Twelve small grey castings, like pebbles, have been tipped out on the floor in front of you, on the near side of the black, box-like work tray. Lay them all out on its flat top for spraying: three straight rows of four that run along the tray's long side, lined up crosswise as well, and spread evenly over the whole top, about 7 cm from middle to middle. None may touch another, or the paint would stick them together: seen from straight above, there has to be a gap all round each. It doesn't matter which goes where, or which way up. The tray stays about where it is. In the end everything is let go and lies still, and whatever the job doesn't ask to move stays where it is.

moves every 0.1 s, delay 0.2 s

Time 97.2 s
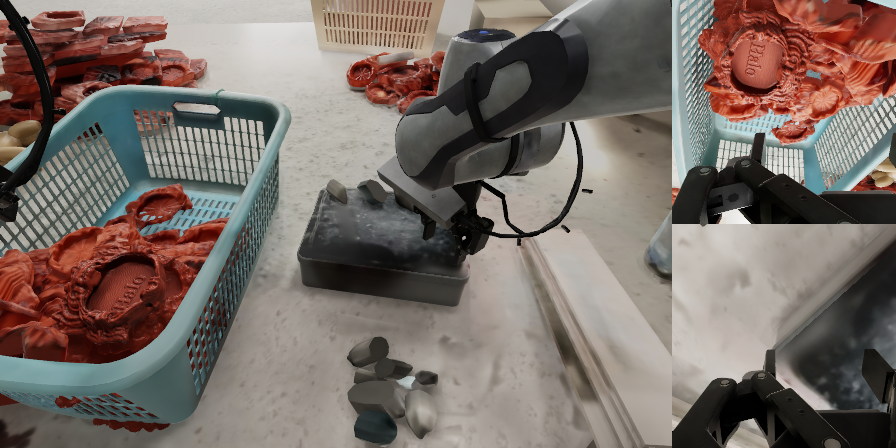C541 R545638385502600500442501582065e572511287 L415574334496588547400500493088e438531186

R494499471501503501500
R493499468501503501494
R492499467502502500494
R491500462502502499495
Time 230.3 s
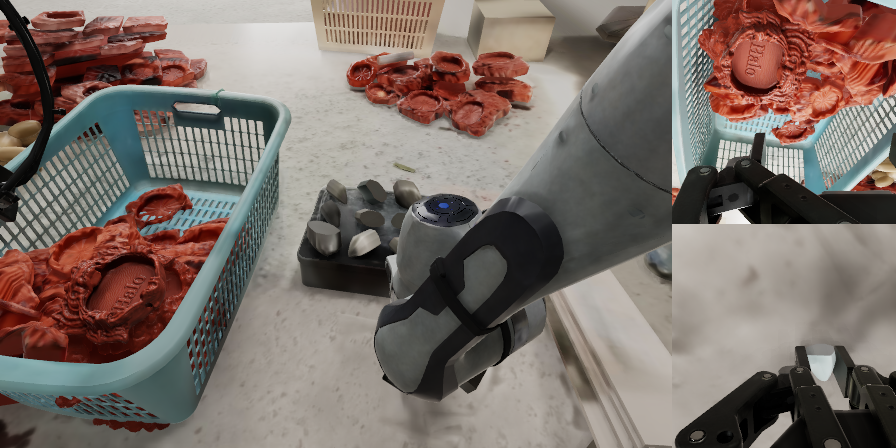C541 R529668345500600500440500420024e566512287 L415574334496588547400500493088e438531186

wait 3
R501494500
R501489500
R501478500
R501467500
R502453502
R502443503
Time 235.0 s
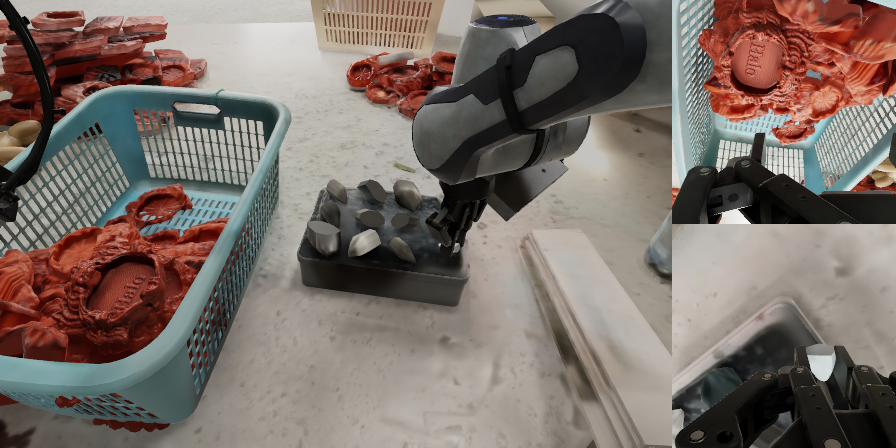C541 R548633384502600502427503432024e576509284 L415574334496588547400500493088e438531186

R499526522498499503490
R495525518499499504490
R494524515499499504490
R494523513500500504490
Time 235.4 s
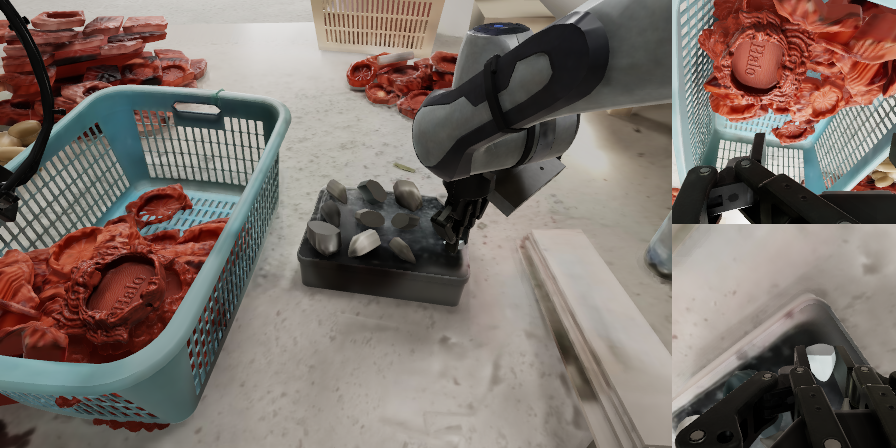C541 R552638390504600500427503432024e574512290 L415574334496588547400500493088e438531186

R494523512500500504490
R494522512500500505490
R494521511500500505490
R494521511500499505490
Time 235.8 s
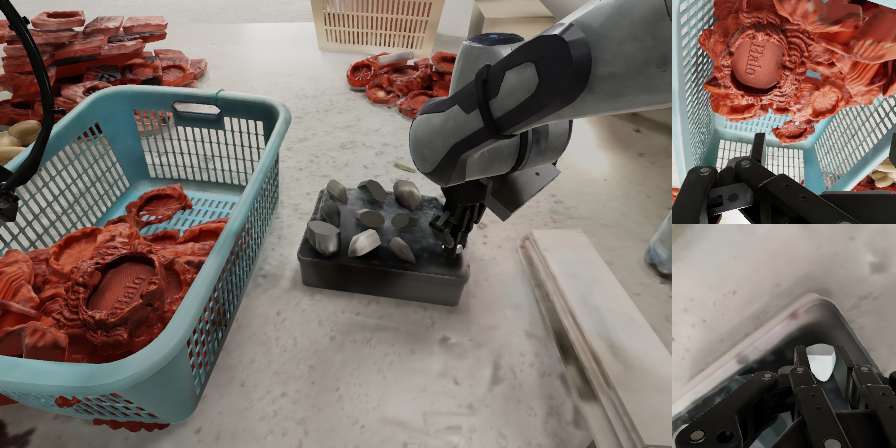C541 R552641391504600500427503432024e573513293 L415574334496588547400500493088e438531186

R493521511501499504490
R493519511501499504490
R493516510500500504490
R493514509500500504490
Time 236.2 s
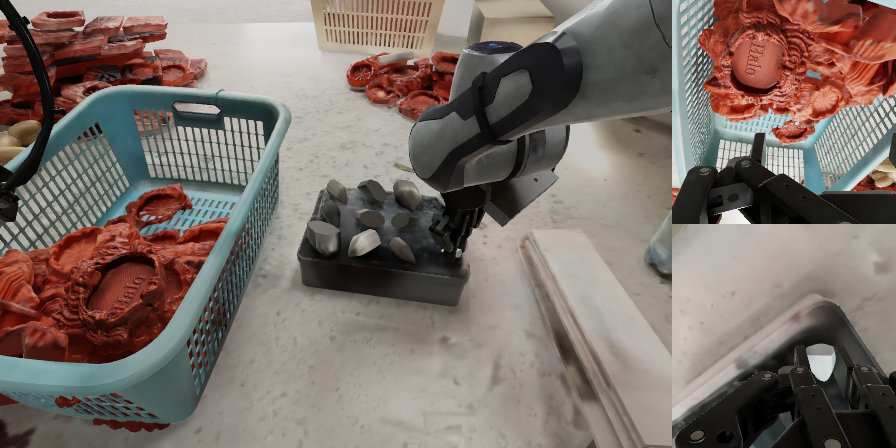C541 R552644391504600500427503432024e573514294 L415574334496588547400500493088e438531186

R492512509500500504490
R492511509500500504490
R492511509500500504490
R493511508500500504490
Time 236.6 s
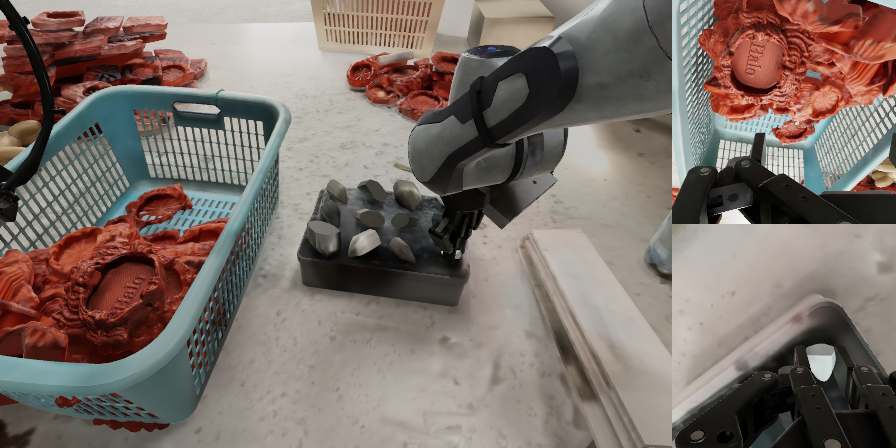C541 R552645391504600500427502432024e572515295 L415574334496588547400500493088e438531186

R495509507
R497506504
R499501501
R499498499
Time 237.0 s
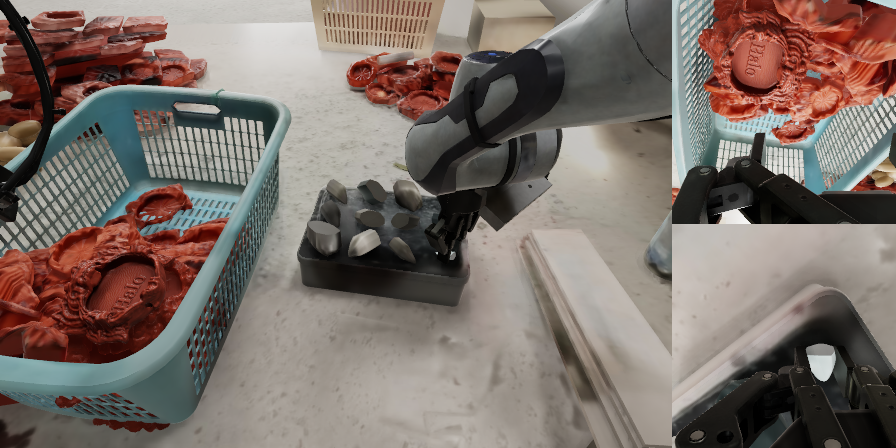C541 R550648393501600500427500432024e571516297 L415574334496588547400500493088e438531186

R500498497
R500498497
R500498497
R501498497
R501498497
R501498497
R501498497
R501498497
R501498497500500500520
R501498497500500500520
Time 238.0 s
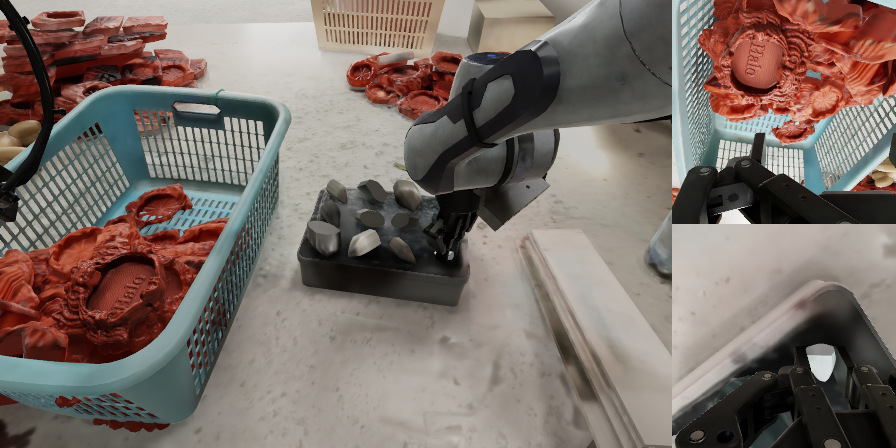C541 R550648394500600500427500432024e571517298 L415574334496588547400500493088e438531186

R500498497500500500520
R500498498500500500512
hold
hold
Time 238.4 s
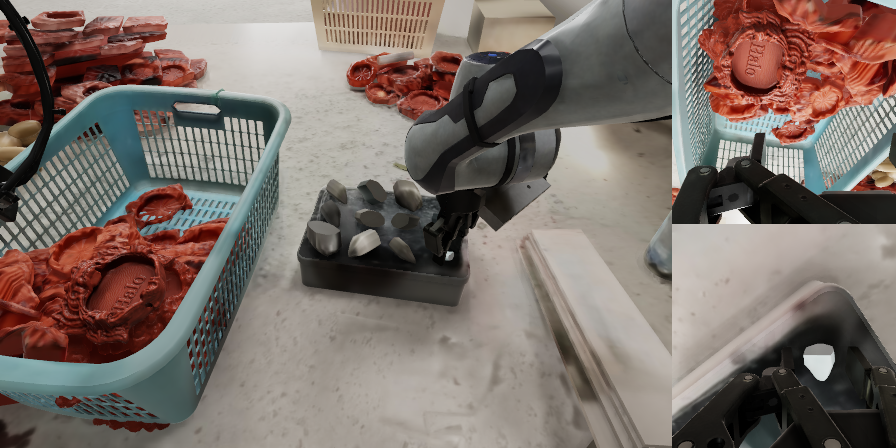C541 R550648394500600500427500432043e572517298 L415574334496588547400500493088e438531186

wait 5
R500495501
R500489501
R500479501
R500469500
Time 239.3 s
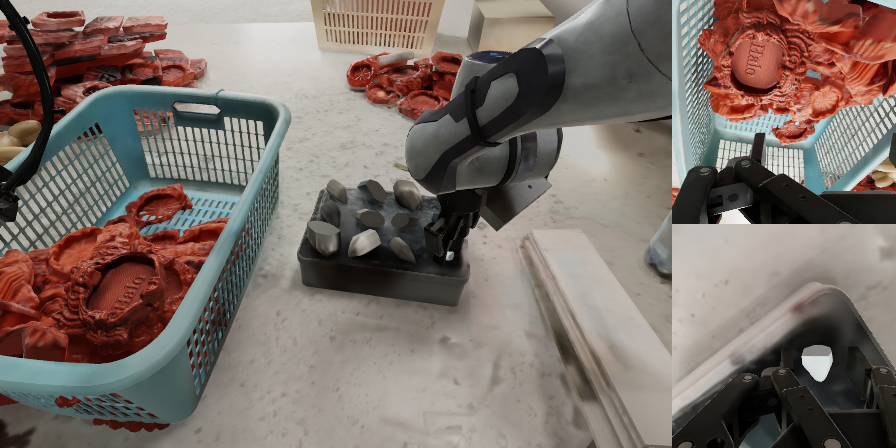C541 R550647393500600500427500432044e572516297 L415574334496588547400500493088e438531186

R501458500
R502451500
R510444496
R518441492500502498500
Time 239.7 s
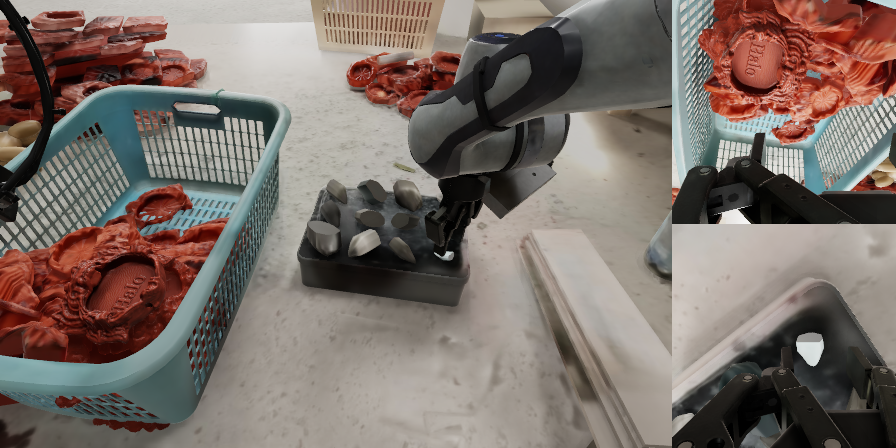C541 R549640393498600500427499432044e574514293 L415574334496588547400500493088e438531186

R530450485500503497500
R538459480500504496500
R543470476500505496500
R545477473500506495517
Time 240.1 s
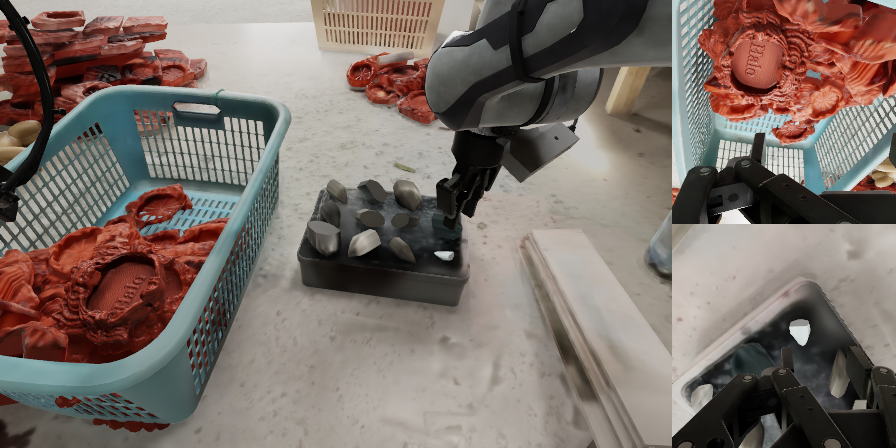C541 R552624391496600500426497433044e578509285 L415574334496588547400500493088e438531186

R545480472500506495517
R540482475500506495515
R536483478500507496517
R531485481500507496514
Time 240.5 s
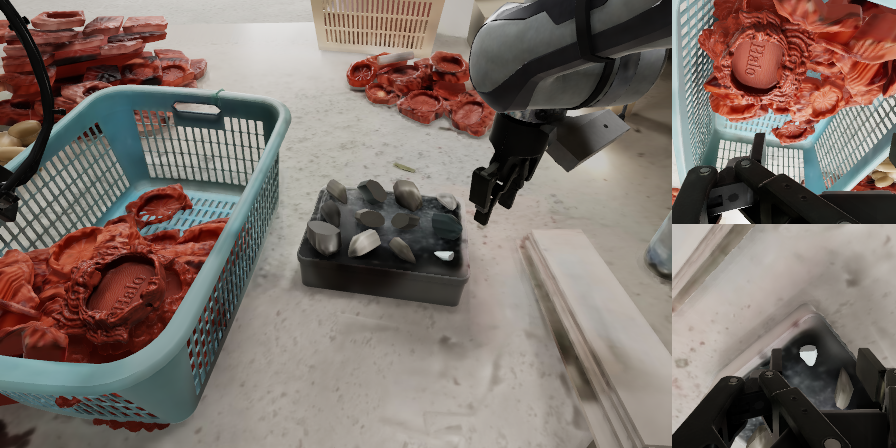C541 R562616385496600500423497436059e583506276 L415574334496588547400500493088e438531186

R528487484500506496513
R526489487500506495500
R521492491500505495500
R519493493500505495514
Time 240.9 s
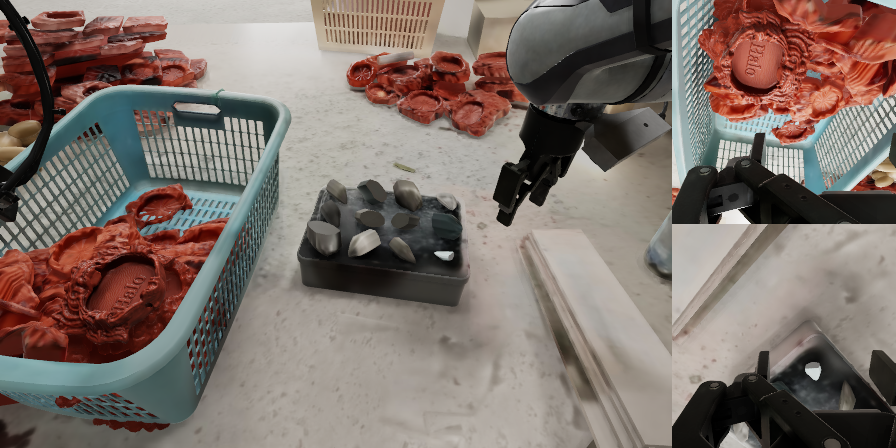C541 R569613380496600500421496439074e587504269 L415574334496588547400500493088e438531186

R518494494500505495514
R518494494500505495513
R519493494500505495500
R519492494500505495500
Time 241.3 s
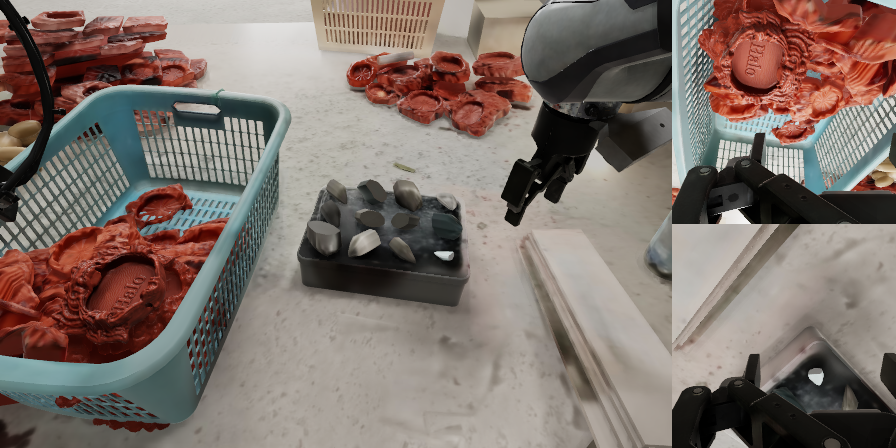C541 R571611378496600500419496441088e588504266 L415574334496588547400500493088e438531186

R519492494500505495500
R517493495500504495500
R515494496500503495500
R513496498500503495500
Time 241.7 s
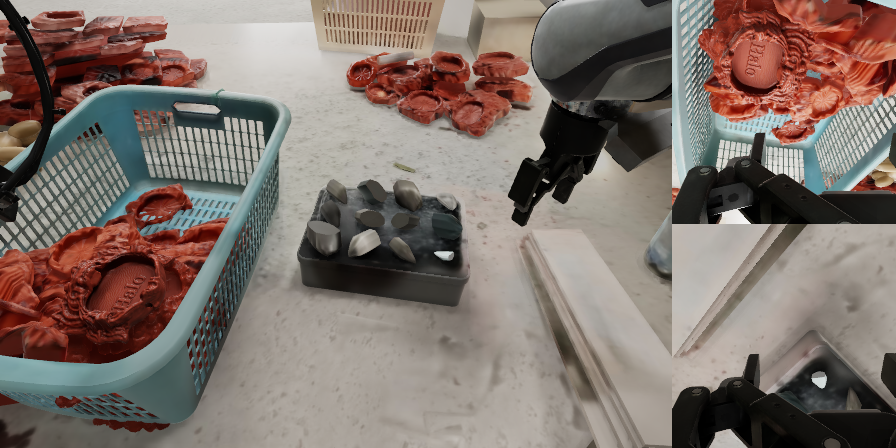C541 R573610376496600500418496443088e589504265 L415574334496588547400500493088e438531186

R513496499500503495500
R513497499500503495500
R513497499500503495500
R510497499500502496500
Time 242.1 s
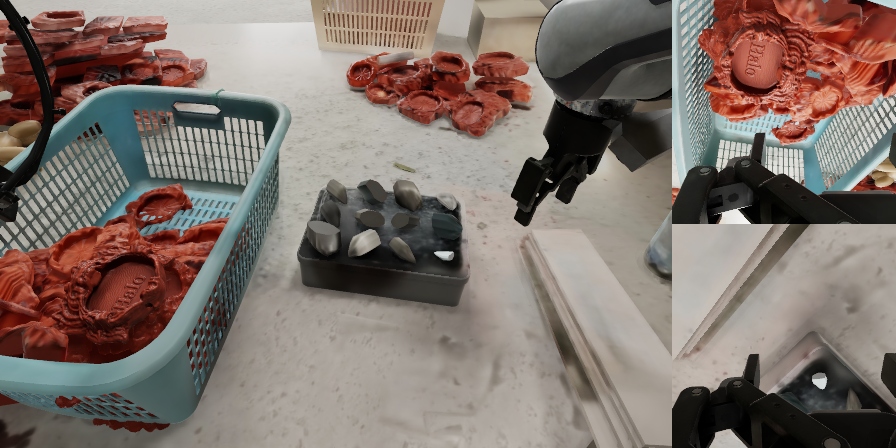C541 R574610376496600500418497443088e589504264 L415574334496588547400500493088e438531186

R506497500
R503498500
hold
hold
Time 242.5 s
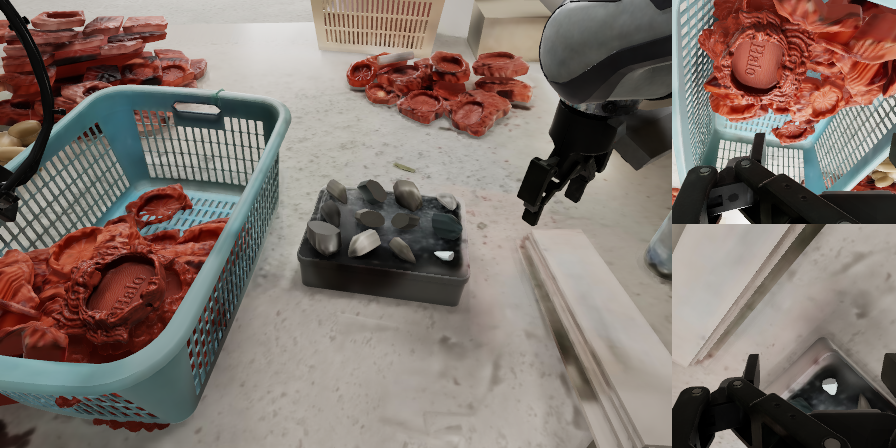C541 R577609375500600500416500445088e590504263 L415574334496588547400500493088e438531186

hold
hold
hold
hold
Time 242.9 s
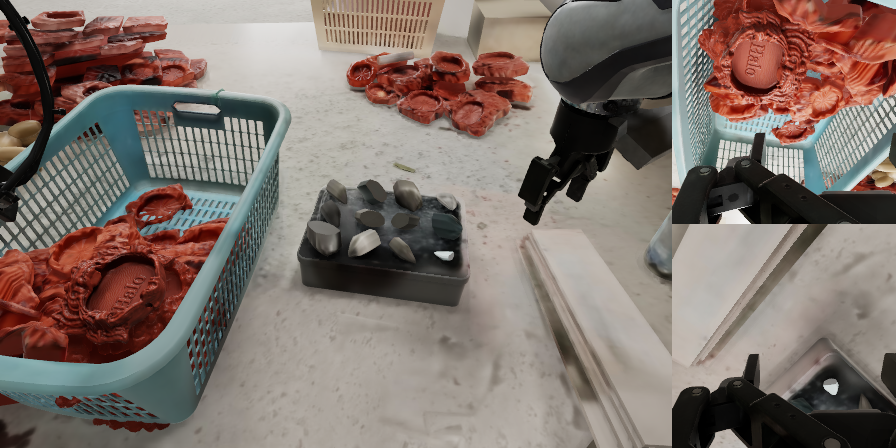C541 R577609375500600500416500445088e590504263 L415574334496588547400500493088e438531186

hold
hold
hold
hold
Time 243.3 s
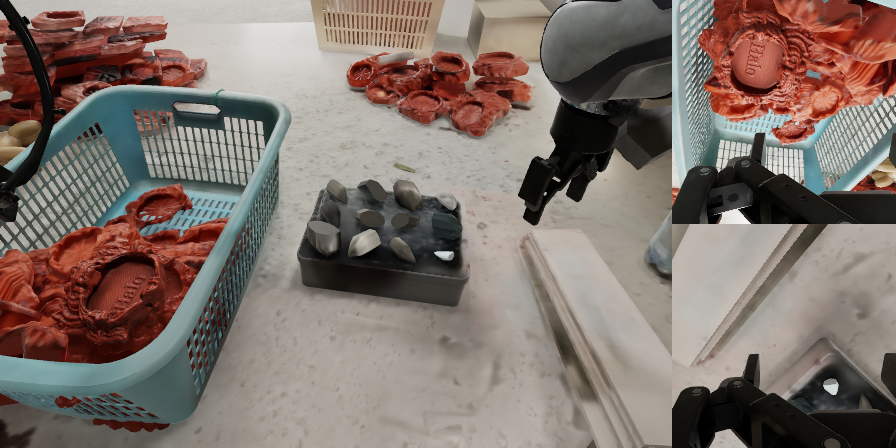C541 R577609375500600500416500445088e590504263 L415574334496588547400500493088e438531186

hold
hold
hold
hold
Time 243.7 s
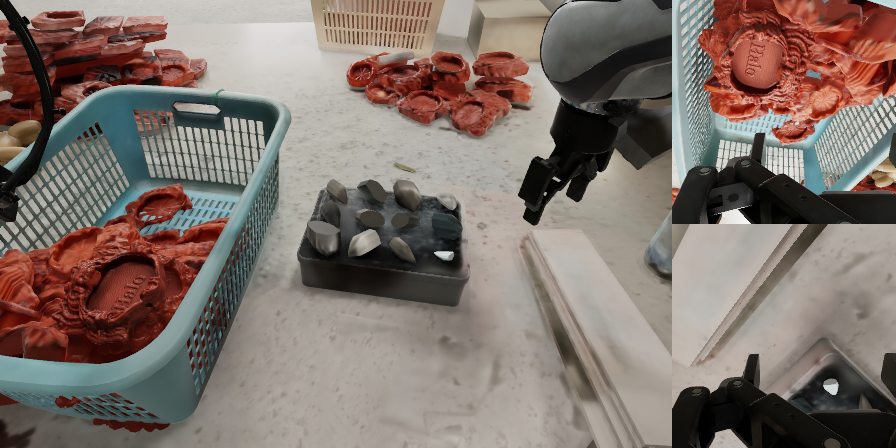C541 R577609375500600500416500445088e590504263 L415574334496588547400500493088e438531186

done
